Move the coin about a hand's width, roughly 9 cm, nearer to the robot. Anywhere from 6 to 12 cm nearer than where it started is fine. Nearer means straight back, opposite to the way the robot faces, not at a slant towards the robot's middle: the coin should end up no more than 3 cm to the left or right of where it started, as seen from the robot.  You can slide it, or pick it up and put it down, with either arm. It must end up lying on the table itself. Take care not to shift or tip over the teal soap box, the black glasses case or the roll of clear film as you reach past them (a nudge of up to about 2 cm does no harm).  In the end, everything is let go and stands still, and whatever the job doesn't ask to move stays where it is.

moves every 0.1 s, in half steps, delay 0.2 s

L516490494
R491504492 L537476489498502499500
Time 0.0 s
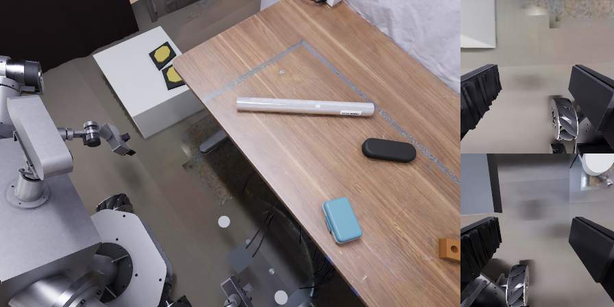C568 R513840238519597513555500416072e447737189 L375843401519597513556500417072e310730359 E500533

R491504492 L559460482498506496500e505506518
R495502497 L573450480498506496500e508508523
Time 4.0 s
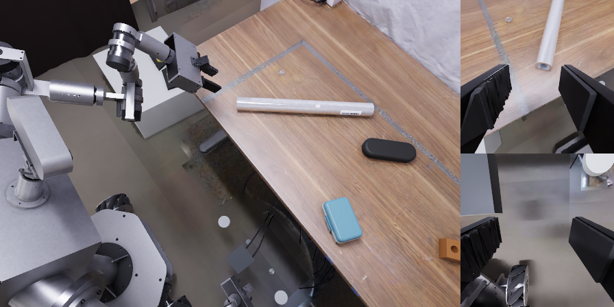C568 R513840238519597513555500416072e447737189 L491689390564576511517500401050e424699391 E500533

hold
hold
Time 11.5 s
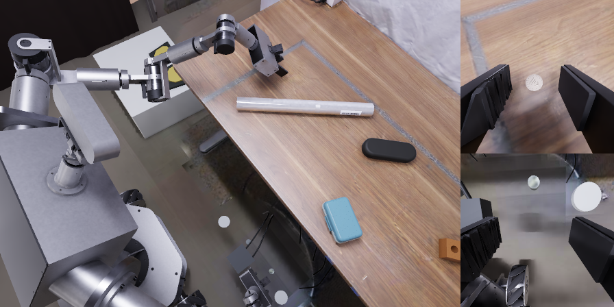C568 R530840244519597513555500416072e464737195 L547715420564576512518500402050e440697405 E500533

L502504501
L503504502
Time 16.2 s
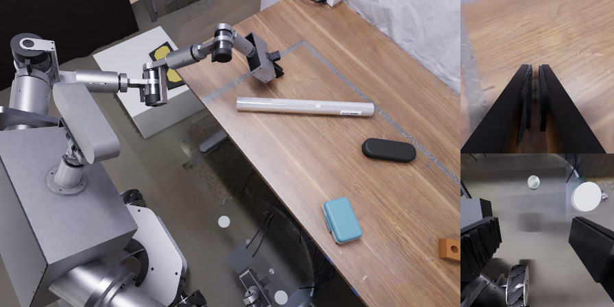C568 R530840244519597513555500416072e464737195 L544720418564576512518500402007e437702404 E500533

L477504484
L477504484
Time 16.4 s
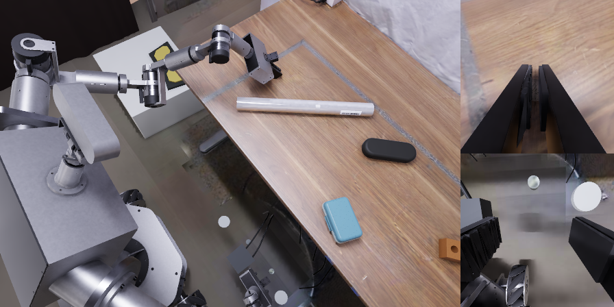C568 R530840244519597513555500416072e464737195 L542720416564576512518500402007e436704404 E500533

L482504487
L482504487
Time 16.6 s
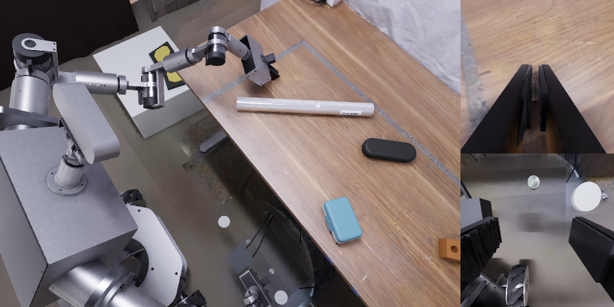C568 R530840244519597513555500416072e464737195 L540720414564576512518500402007e435706404 E500533

L479502485
L477502484
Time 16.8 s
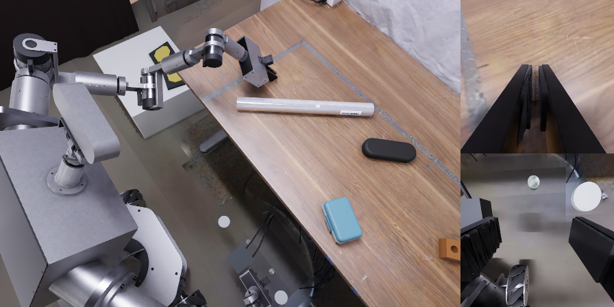C568 R530840244519597513555500416072e464737195 L538720413564576512518500402007e434707403 E500533

L477504484
L485504490
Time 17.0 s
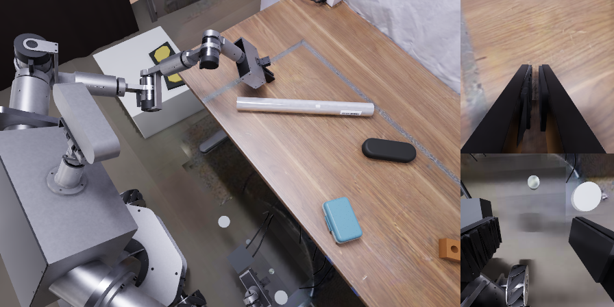C568 R530840244519597513555500416072e464737195 L535720412564576512518500402007e433709403 E500533

L485502490
L479502485
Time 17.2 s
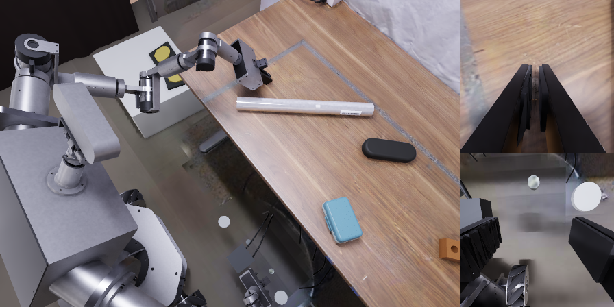C568 R530840244519597513555500416072e464737195 L534720410564576512518500402007e432710402 E500533

L485504490
L495486497
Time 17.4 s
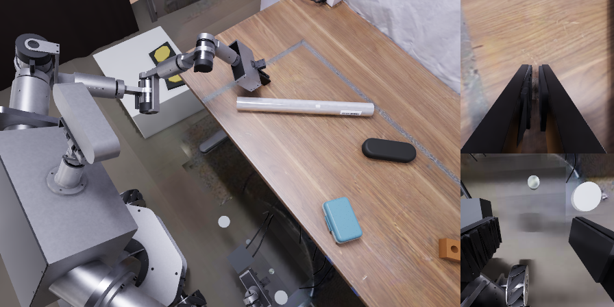C568 R530840244519597513555500416072e464737195 L531720409564576512518500402007e431711402 E500533

L498468499
L497432498500500500540
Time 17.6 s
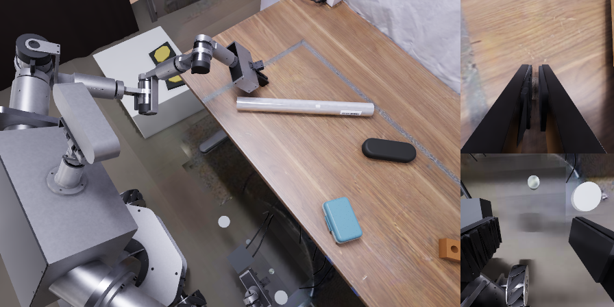C568 R530840244519597513555500416072e464737195 L530719408563577512518500402007e432710402 E500533

L492404497501500498540
L477390494500500497540
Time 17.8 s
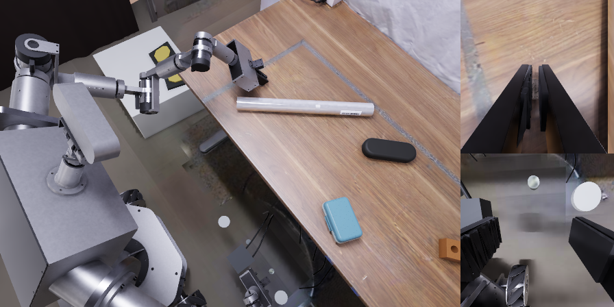C568 R530840244519597513555500416072e464737195 L530715408562577512518501402031e434707402 E500533

L462394491498500499526
L480438493500500497507
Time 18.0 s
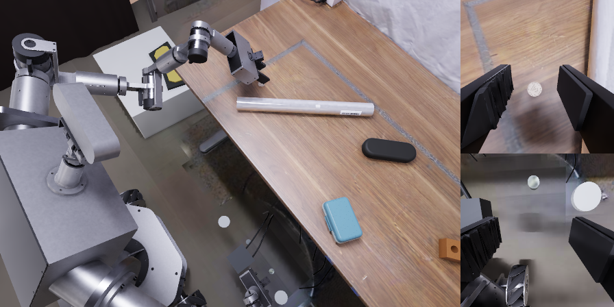C568 R530840244519597513555500416072e464737195 L527703408563577512518501402065e438702402 E500533

L498482496
hold
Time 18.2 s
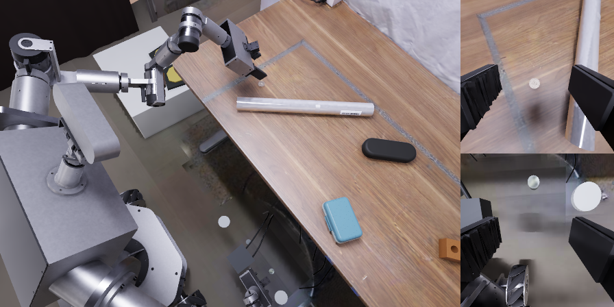C568 R530840244519597513555500416072e464737195 L525694407564576512518500402072e440698402 E500533

hold
hold
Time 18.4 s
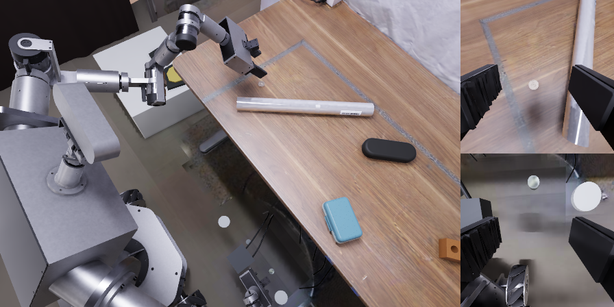C568 R530840244519597513555500416072e464737195 L525695406564576512518500402072e440698402 E500533

hold
hold
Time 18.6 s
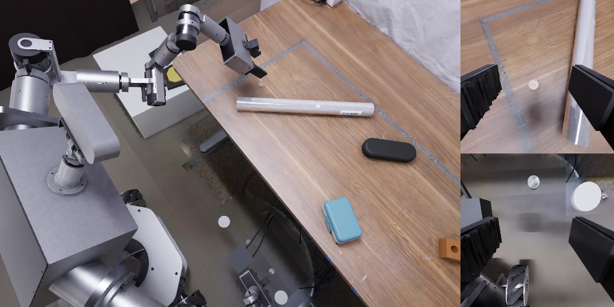C568 R530840244519597513555500416072e464737195 L525695406564576512518500402072e440698402 E500533

hold
hold
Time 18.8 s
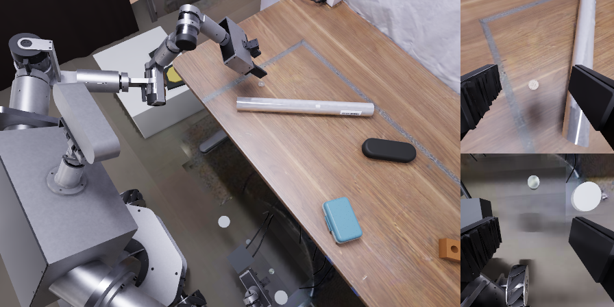C568 R530840244519597513555500416072e464737195 L525695406564576512518500402072e440698402 E500533

hold
hold
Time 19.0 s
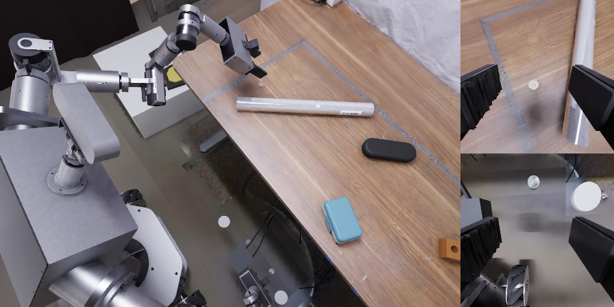C568 R530840244519597513555500416072e464737195 L525695406564576512518500402072e440698402 E500533

hold
hold
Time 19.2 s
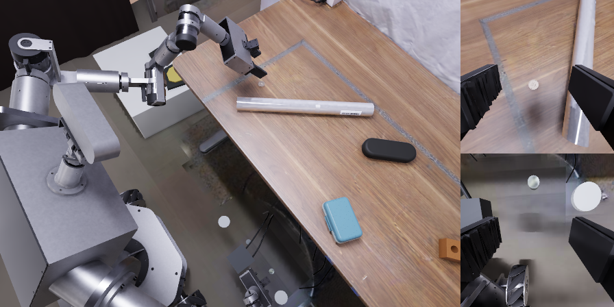C568 R530840244519597513555500416072e464737195 L525695406564576512518500402072e440698402 E500533

hold
hold
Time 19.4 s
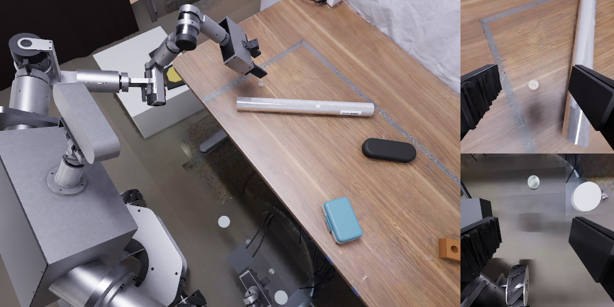C568 R530840244519597513555500416072e464737195 L525695406564576512518500402072e440698402 E500533

hold
hold
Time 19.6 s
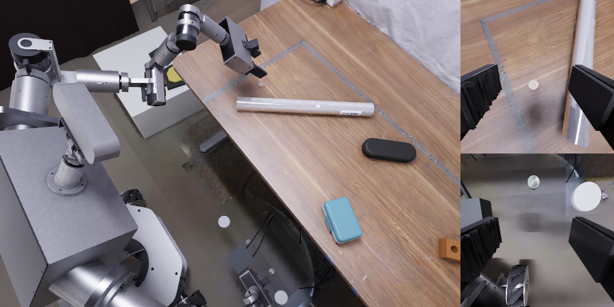C568 R530840244519597513555500416072e464737195 L525695406564576512518500402072e440698402 E500533

done
